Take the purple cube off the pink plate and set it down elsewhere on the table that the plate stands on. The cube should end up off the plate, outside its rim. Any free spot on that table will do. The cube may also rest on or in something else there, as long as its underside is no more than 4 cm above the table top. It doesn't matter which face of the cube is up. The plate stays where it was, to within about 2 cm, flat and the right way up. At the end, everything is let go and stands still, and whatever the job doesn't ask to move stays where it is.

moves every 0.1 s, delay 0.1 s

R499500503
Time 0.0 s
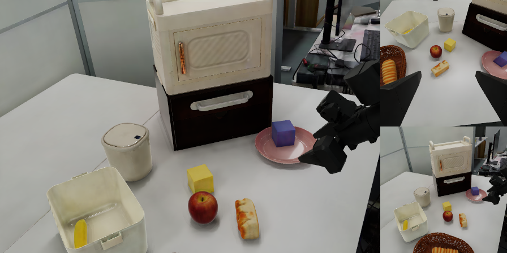C533 R551629419436564542554500584087

R496500512500503500500
R492500526500508500500
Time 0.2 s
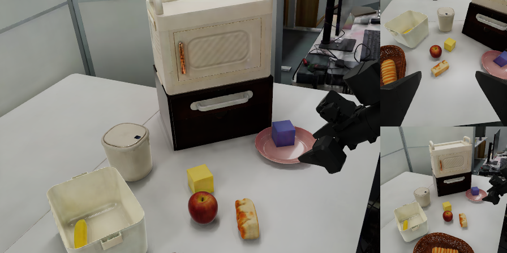C533 R550629420436565542555500584086

R487501539500511500500
R486503552500514500500
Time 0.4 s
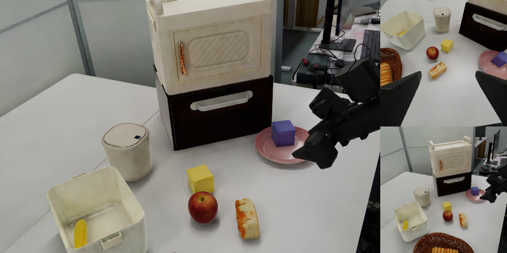C533 R548630426439565545559499580086

R487507563500516500500
R489513572499518501500
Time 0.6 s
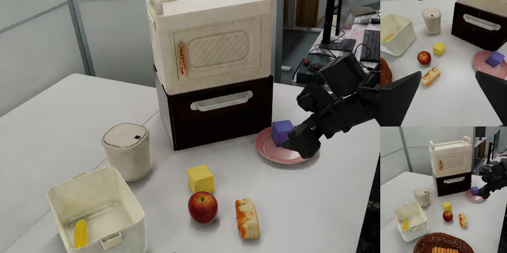C533 R545631437444566551567499574086

R493519579499520501500
R498525583500521500500
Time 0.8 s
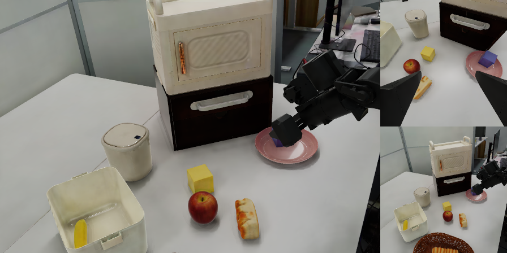C533 R543635452452566557576499565086

R505532585500521500500
R513537584500521500500
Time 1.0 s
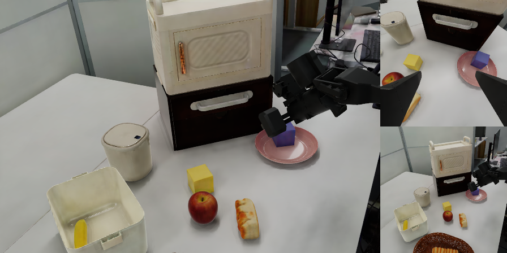C533 R543642469461567564585499553086

R518540580501520501500
R523543573501519500500
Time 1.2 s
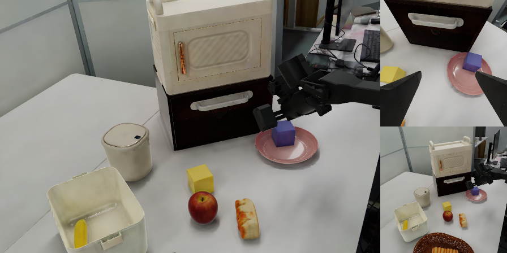C533 R546651485471567569592499540086

R526543564500517500500
R527539554500515500500
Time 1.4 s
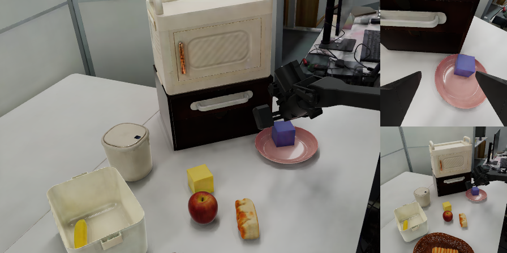C533 R551660499480567572596498528086

R524534542501512501500
R520525531501510501500
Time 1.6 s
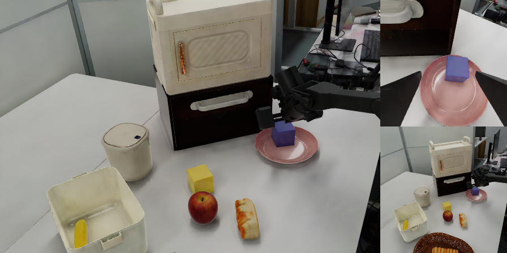C533 R557669509488567573598498518086

R511515517501505500500
R505504507
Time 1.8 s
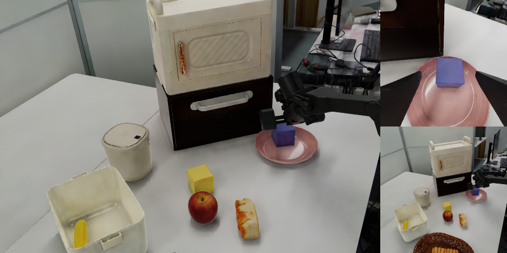C533 R560674515492567574599498512086

hold
R499498500
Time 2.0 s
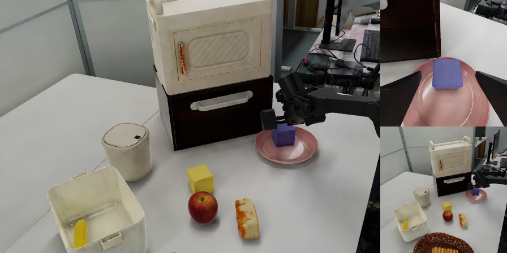C533 R561675516493566575599498511086

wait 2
R499514508
R498544520
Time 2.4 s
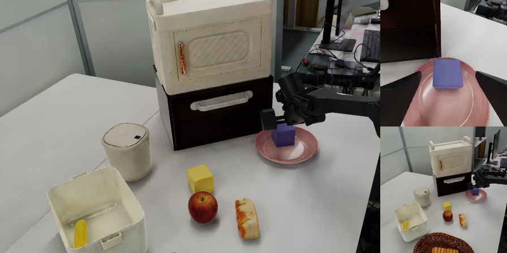C533 R561675516493566575599498512086

R499555521
R501534511
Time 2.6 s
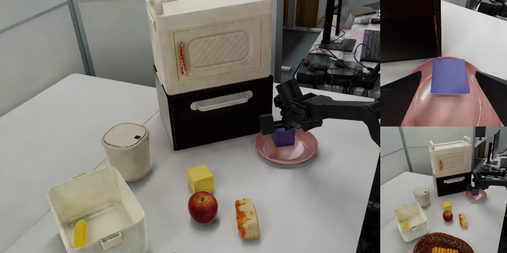C533 R560685520493566575599498511086

R500508502
R499495501
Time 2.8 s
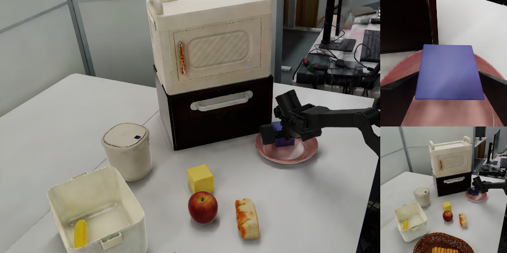C533 R561690521493566574599498511086

hold
hold
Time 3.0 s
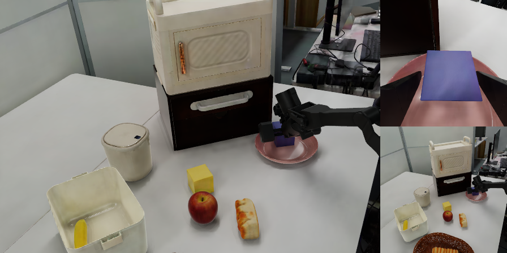C533 R561690521493566575599498511086

hold
R501501500499500500460
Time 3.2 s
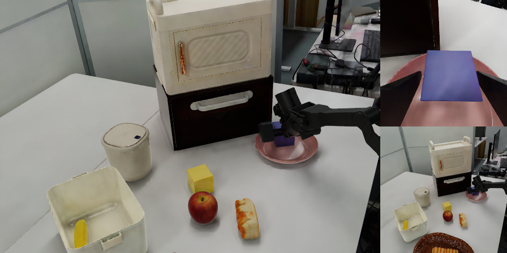C533 R561690521493566575599498511086

R500500499499500501460
R500499500500500501460
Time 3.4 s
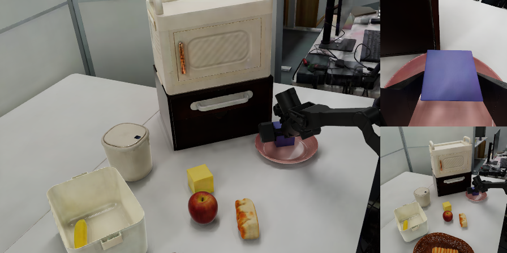C533 R561690521492567574599498512055

R500499500500500500460
R492489494500498500460
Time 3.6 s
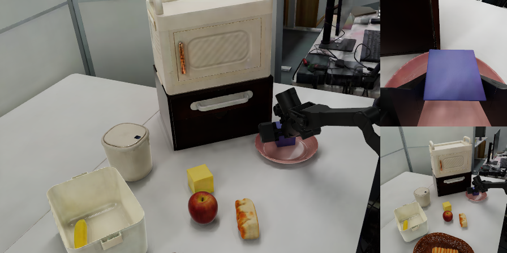C533 R561690521492566574599498512055

R484478487500497500460
R476467481500494500490
